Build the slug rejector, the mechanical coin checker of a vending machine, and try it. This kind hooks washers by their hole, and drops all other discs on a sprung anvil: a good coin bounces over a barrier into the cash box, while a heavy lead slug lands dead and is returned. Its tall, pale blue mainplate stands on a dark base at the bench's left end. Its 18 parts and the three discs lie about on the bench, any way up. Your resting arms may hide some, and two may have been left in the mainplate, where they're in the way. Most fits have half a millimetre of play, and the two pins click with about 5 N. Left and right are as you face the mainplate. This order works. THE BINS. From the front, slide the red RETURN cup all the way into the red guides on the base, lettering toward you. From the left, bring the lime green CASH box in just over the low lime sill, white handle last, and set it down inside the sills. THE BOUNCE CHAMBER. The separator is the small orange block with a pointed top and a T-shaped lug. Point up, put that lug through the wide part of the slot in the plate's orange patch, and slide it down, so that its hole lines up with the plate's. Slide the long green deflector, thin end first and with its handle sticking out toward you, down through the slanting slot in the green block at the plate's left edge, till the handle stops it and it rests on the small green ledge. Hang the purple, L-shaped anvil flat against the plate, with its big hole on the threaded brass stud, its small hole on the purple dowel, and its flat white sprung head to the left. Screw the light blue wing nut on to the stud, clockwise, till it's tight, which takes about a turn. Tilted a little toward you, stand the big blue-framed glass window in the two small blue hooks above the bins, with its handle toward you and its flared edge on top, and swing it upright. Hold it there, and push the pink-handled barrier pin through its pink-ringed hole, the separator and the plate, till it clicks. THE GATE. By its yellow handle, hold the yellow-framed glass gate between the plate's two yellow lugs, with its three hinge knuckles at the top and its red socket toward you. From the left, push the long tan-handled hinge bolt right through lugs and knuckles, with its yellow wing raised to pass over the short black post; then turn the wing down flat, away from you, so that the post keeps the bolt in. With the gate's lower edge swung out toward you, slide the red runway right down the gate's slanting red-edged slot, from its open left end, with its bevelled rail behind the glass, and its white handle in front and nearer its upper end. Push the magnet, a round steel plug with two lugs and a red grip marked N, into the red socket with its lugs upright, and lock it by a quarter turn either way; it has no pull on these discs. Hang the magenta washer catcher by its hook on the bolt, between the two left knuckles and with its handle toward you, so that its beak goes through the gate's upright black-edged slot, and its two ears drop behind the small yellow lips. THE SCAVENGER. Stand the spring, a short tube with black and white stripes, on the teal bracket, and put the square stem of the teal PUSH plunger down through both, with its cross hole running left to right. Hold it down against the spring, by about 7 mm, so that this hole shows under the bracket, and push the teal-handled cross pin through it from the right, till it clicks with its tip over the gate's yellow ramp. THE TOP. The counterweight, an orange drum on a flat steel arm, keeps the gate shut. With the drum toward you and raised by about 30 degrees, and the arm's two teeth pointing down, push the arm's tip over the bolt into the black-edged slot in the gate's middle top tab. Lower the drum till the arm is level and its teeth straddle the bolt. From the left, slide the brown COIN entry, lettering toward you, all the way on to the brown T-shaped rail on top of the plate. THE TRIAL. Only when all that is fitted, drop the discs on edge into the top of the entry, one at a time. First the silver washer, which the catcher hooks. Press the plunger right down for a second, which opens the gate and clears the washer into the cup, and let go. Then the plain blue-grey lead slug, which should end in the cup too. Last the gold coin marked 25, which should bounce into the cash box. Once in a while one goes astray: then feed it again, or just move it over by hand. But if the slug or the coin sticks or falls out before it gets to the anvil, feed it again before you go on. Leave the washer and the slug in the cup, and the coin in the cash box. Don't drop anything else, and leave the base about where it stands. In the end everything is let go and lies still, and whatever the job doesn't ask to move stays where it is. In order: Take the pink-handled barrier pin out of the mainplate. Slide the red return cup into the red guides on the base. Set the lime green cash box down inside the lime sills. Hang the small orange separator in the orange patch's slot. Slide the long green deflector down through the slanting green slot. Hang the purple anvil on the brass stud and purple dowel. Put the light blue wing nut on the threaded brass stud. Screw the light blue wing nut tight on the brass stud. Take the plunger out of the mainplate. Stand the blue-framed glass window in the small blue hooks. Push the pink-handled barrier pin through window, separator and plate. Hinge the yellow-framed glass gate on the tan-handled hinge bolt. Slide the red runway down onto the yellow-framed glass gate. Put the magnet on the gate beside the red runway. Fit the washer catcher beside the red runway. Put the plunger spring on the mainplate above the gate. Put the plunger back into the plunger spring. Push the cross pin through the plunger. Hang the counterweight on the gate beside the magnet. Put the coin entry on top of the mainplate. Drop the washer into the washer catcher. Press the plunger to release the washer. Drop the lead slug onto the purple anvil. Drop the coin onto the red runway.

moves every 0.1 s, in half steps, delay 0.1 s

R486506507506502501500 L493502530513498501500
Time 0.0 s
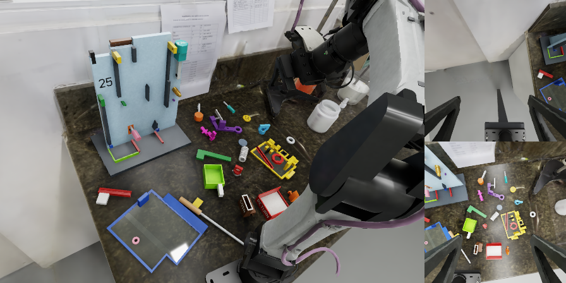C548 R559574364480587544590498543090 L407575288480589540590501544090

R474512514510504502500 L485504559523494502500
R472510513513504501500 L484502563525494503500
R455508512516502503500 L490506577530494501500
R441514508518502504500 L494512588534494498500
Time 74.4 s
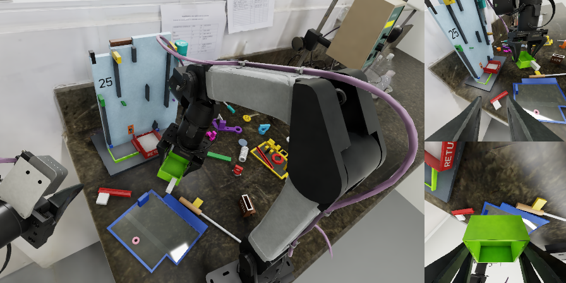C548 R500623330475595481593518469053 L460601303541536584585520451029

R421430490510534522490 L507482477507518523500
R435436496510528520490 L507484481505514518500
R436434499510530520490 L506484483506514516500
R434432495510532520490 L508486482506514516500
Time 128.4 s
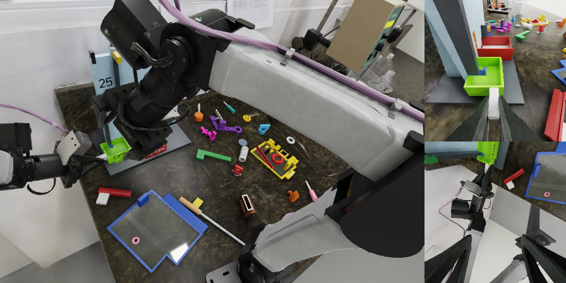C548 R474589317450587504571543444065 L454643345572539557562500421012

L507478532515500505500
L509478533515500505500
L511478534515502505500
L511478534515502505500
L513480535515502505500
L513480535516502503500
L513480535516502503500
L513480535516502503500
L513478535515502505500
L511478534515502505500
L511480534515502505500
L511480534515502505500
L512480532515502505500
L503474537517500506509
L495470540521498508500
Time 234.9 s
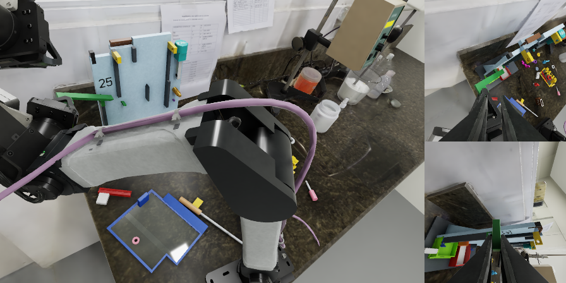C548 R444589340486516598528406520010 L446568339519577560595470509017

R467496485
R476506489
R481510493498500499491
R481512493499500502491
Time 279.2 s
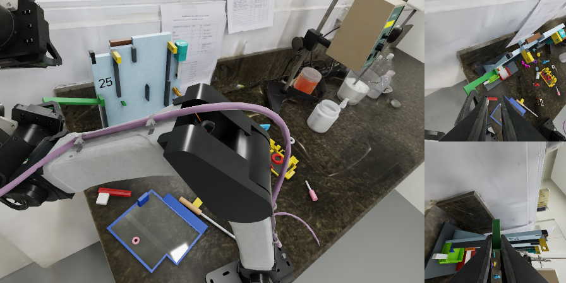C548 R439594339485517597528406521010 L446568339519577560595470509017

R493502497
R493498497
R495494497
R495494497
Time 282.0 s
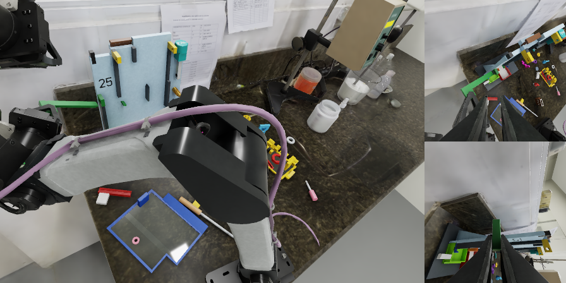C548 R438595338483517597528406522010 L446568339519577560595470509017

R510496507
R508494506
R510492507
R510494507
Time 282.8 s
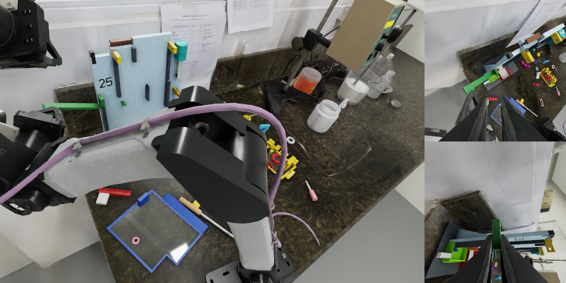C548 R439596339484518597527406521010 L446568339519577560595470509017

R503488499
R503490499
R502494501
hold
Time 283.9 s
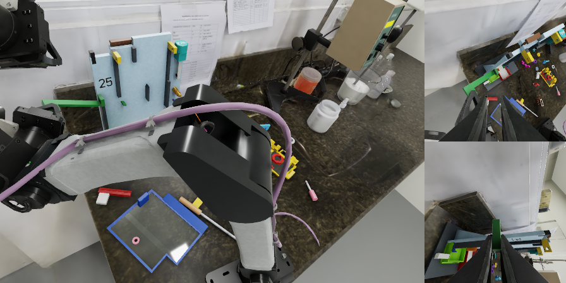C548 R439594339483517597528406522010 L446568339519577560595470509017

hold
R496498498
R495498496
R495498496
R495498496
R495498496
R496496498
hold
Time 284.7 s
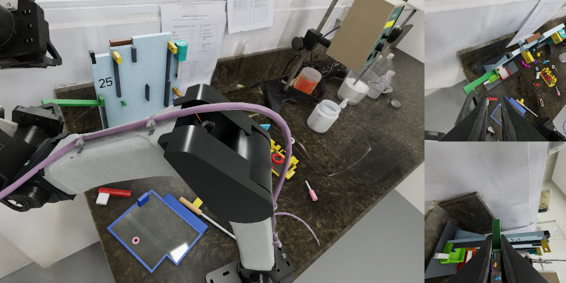C548 R439593339483517597528406521010 L446568339519577560595470509017

hold
R498504499
R498506499
R498506499
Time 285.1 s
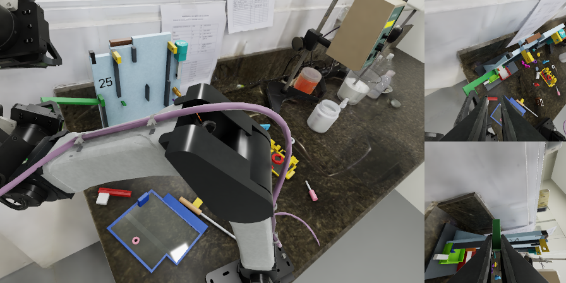C548 R439593339484517597529406521010 L446568339519577560595470509017

R498506499
R498506499
R498506499
R498506499
R498506499
R498506499
R498506499
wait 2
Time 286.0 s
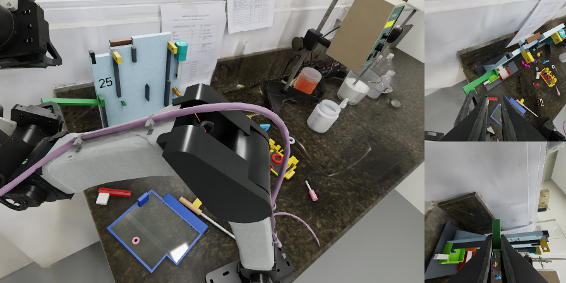C548 R439594339484517597528406521010 L446568339519577560595470509017

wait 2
R501498498
R501496498
R501492498
R501490498
R501490498
R499490497
R499492497
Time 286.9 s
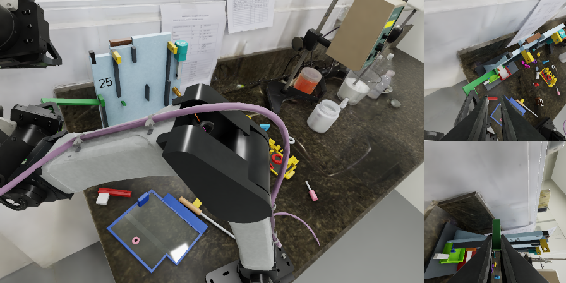C548 R439594339484517597527406521010 L446568339519577560595470509017

R501492498
R501494498
R501494498
R501494498
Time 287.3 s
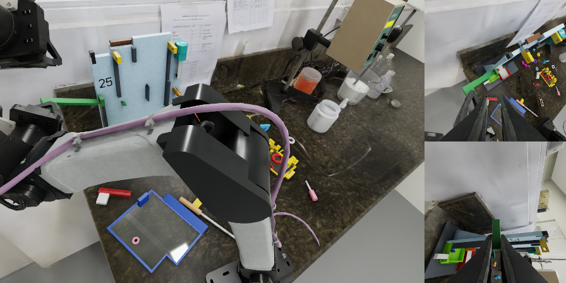C548 R438593339484517597527406521010 L446568339519577560595470509017

R501494498
R502494501
R502492501
R502494501
R502494501
R502494501
R502494501
R502494501
R502494501
R502494501
R502496501
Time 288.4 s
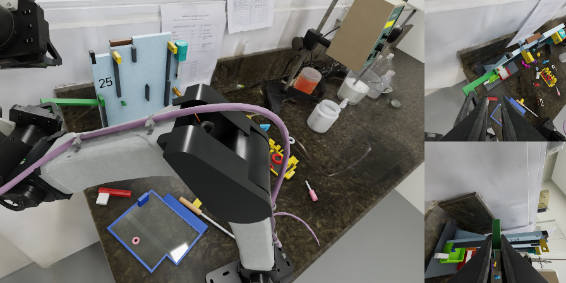C548 R438593338484517597527406521010 L446568339519577560595470509017

hold
hold
hold
hold
R500500500
R501500503
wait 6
R502500501
R504502502
R505502503
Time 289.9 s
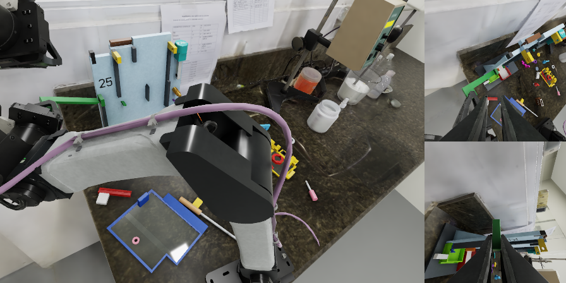C548 R438592338484517597529406521010 L446568339519577560595470509017

R505504503
R505508503
R504510502
R504512502
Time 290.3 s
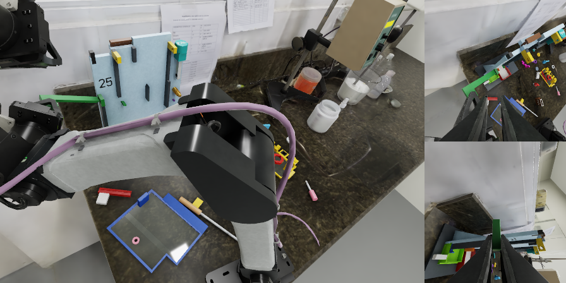C548 R439591338484516597529407521010 L446568339519577560595470509017

R502512501
R502512501
R501508503
R501506503
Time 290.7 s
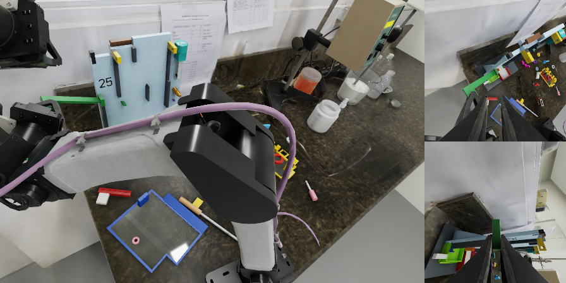C548 R439592338484517597528406521010 L446568339519577560595470509017

R499506502
R499504502
R499504502
R499504502
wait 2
R502504501
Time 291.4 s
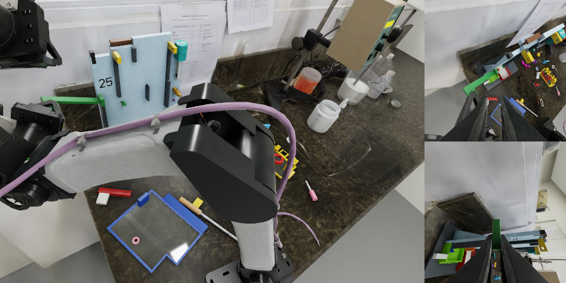C548 R439592339483517597528406521010 L446568339519577560595470509017

R502504501
hold
R502502501
hold
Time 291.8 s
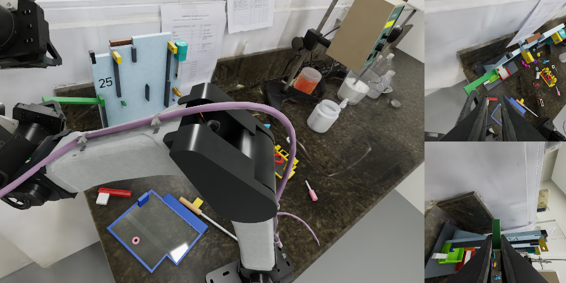C548 R439593339484517597528406521010 L446568339519577560595470509017

hold
hold
hold
R502500501
R505500503
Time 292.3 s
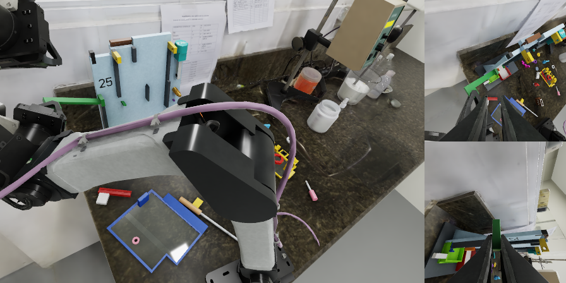C548 R440593339483517597528406521010 L446568339519577560595470509017

R506500505
R510502507
R513504510
R515506511
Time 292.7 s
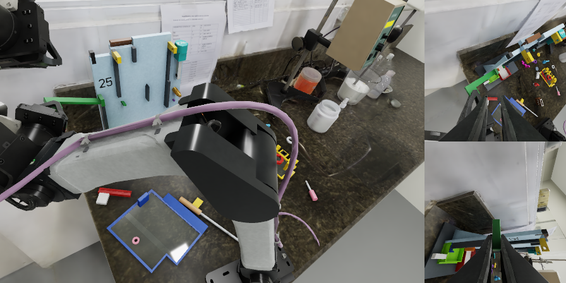C548 R440593339483517597528406521010 L446568339519577560595470509017

R516508514
R517510515
R512506508
R504502502
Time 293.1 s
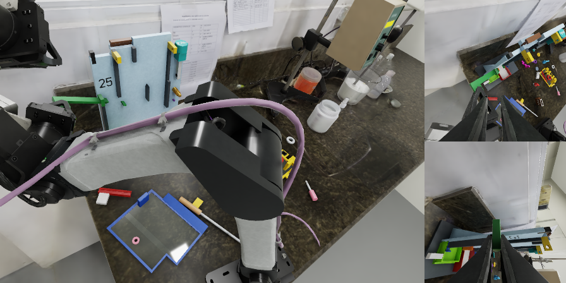C548 R443594342484517597528406521010 L446568339519577560595470509017

hold
hold
hold
R504502502498500499508
R506502505
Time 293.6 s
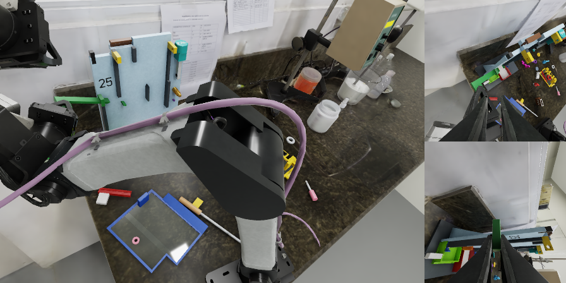C548 R443594342484517597528406521010 L446568339519577560595470509017

R509504509497502501500
R512506512
R515506511
R512504508
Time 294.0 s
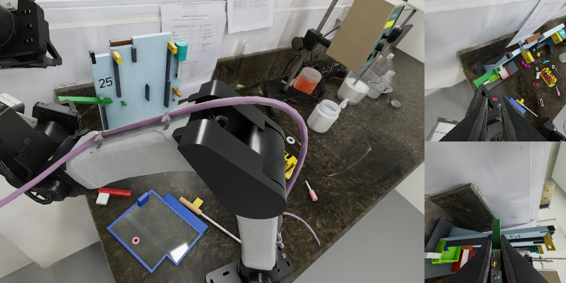C548 R445595344485518597527406521010 L446568339519577560595470509017

R510504507
R512504508
R511504510
R511506510
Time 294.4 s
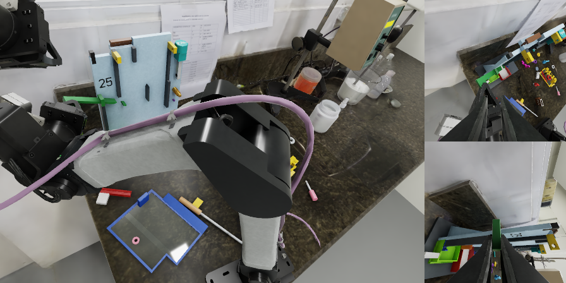C548 R447596345485518597529407522010 L446568339519577560595470509017

R511506510
R510504507
R510506507
R511506510
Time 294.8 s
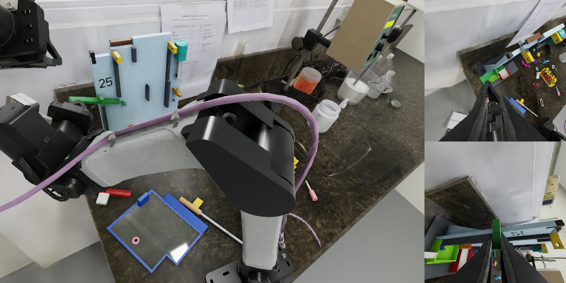C548 R448596346485518597529407522010 L446568339519577560595470509017

R509506509
R511506510
R512506508
R510504507
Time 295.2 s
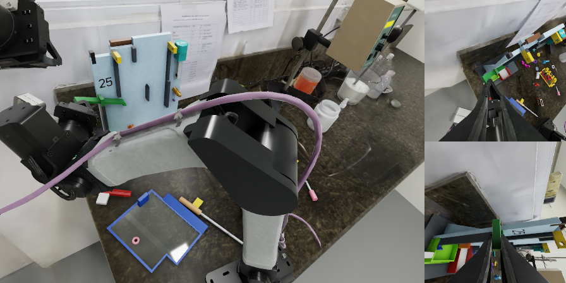C548 R450597348485518597529407522010 L446568339519577560595470509017

R510504507
R511506510
R509506509
R511506510
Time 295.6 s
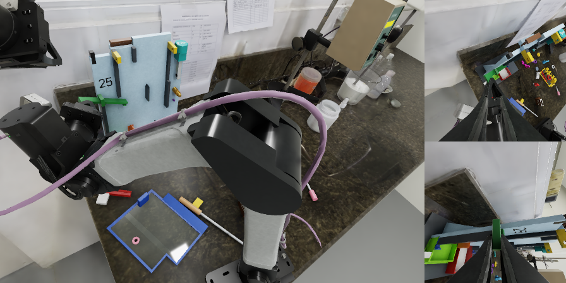C548 R452598349485518597529407522010 L446568339519577560595470509017

R512506508
R508504506
R510504507
R512506508
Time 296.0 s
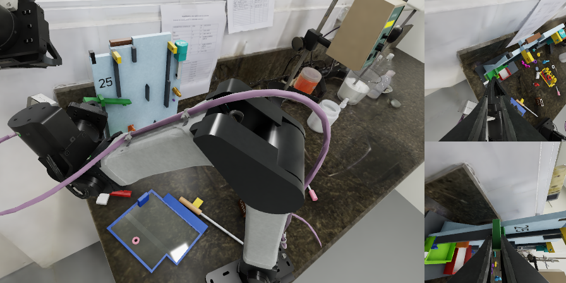C548 R454599350485518597529407522010 L446568339519577560595470509017

R513506510501502498500
R512506508
R514506509
R515508509501504494500
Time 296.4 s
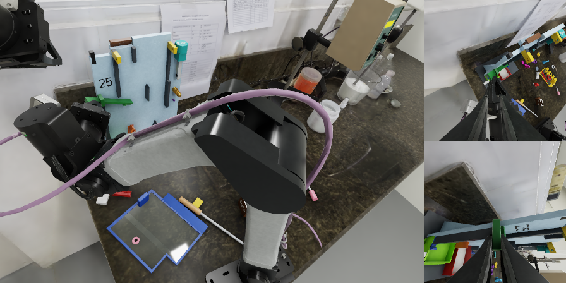C548 R454599350484518597530407522010 L446568339519577560595470509017

R515508509501506494500
R514506509501506494500
R509504504
R509504504
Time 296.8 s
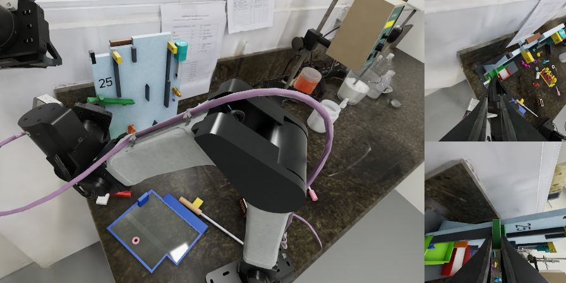C548 R455600351484518597528407522010 L446568339519577560595470509017

R509504504
R509504504
R509504504
R509504504
R509504504
R507504503
R507504503
R507504503
R507504503
R507504503
R507504503
R504502502501502498514
R500500500500500500505
R493500497
R475500486497488505495
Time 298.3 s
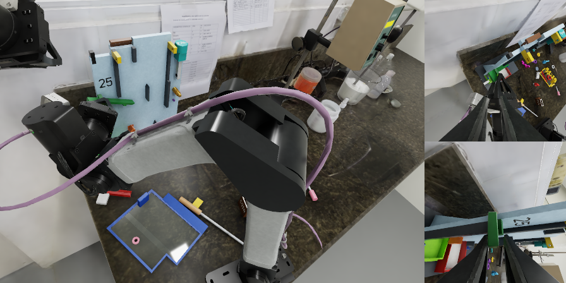C548 R458600353491517598527406519017 L446568339519577560595470509017

R480498473497490505500
R486498458497492505500
R490494451498492510500
R490490447496490514500
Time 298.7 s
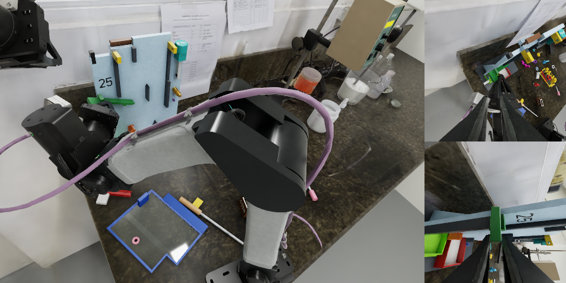C548 R461601350495517598523404518015 L446568339519577560595470509017

R494484451495490520500
R504482458493492523500
R523488469491498529500
R540492477487504532500
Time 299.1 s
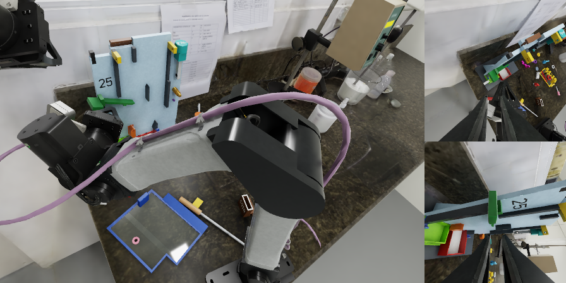C548 R467599347498518598529406518015 L446568339519577560595470509017

R553494485486508535500
R562498494486512535500
R551502495487510532500
R554506499486512531500
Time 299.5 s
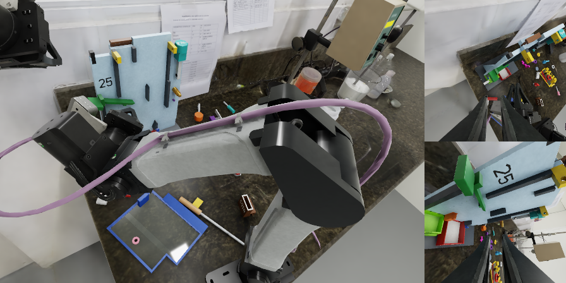C548 R477597347505521598541410517015 L446568339519577560595470509017

R557506500484512534500
R553506500485510533500
R556506502483512536500
R556510502481514540500
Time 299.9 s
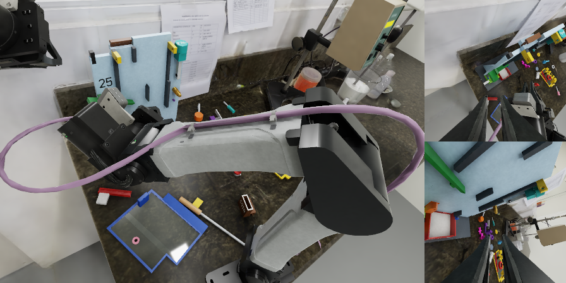C548 R490595350515524596552415513015 L446568339519577560595470509017

R542516500481510535500
R546518502480512537500
R547518502479514541500
R534518503480508537500
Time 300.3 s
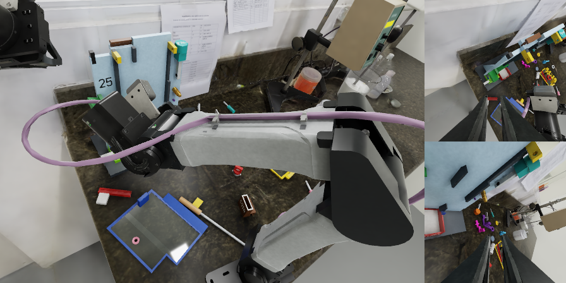C548 R502595352525530592563423508015 L446568339519577560595470509017

R538516504479512541500
R539518507480514543500
R523520502480510537500
R524516505481512540500
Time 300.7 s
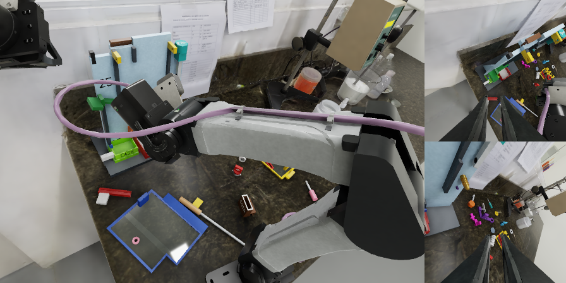C548 R514596355534537586573431501015 L446568339519577560595470509017

R526514510481514546500
R536512517483520551504
R539510520483524556500
R529514518483524556505
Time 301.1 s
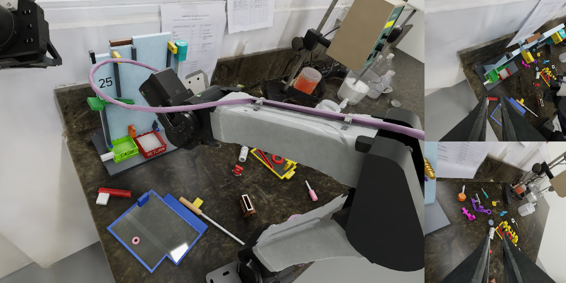C548 R527597359543549576582444490019 L446568339519577560595470509017

R524516520483524556500
R519520520483524556500
R515526520483524556500
R510530522481524555500
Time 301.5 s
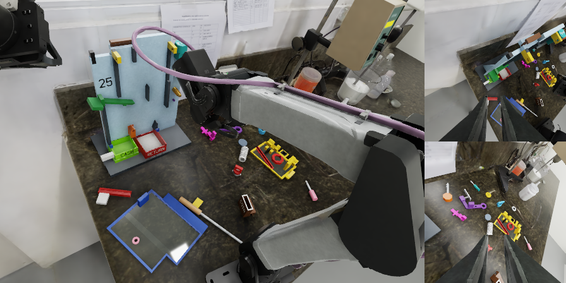C548 R537598362547559566587457476021 L446568339519577560595470509017

R504534524481524555500
R499534526483524556500
R496534527485526555500
R492534527485526555506
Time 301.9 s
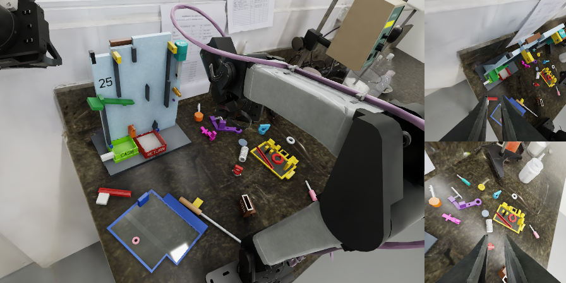C548 R546601366547571552587471461021 L446568339519577560595470509017

R486534529485528555506
R482536529487528556505
R479536530487530556500
R475538530487530556500
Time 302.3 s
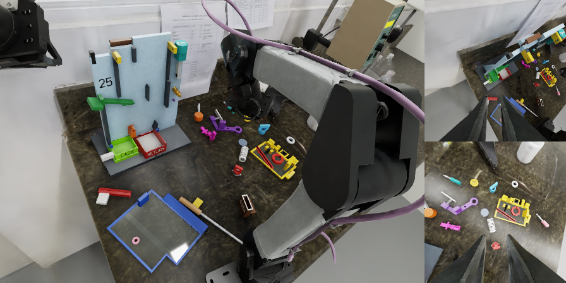C548 R551605370543582538582483445028 L446568339519577560595470509017

R472538531487532556500
R465540532487532556500
R461540531487534556500
R457540531487534556500
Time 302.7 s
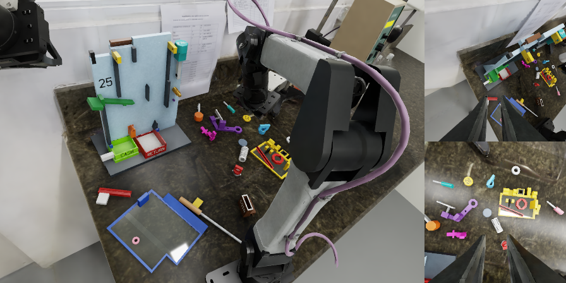C548 R555610376534591525571493430028 L446568339519577560595470509017

R454542532487534556500
R450542532487534556506
R445544532487536556506
R438544533487536556500
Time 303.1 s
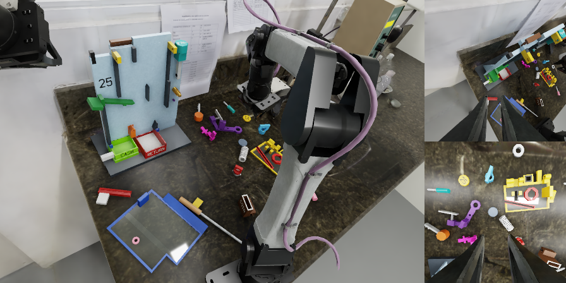C548 R555616382521597515555500417033 L446568339519577560595470509017

R436544534487538556500
R431544534487538556500
R428546535485538555500
R424546535485538555500
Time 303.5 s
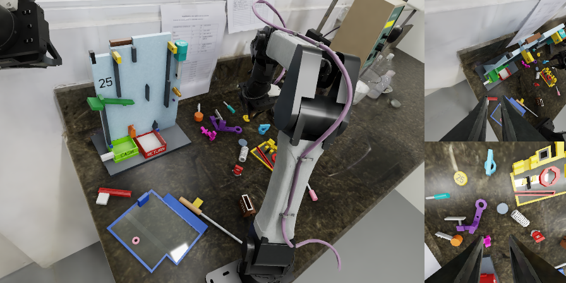C548 R553623388506600507537504407033 L446568339519577560595470509017

R423544532486536553500
R429530520490528546500
R432524517489522541500
R434518518493518539500
